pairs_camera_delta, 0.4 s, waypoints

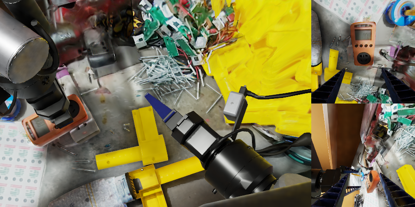R 2 -1 710, -62 -64 46, 35 30 89, 67. L -188 -3 750, 1 32 95, -50 -82 28, 81. Camera 843, 0 -31 -95

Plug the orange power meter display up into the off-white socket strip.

done
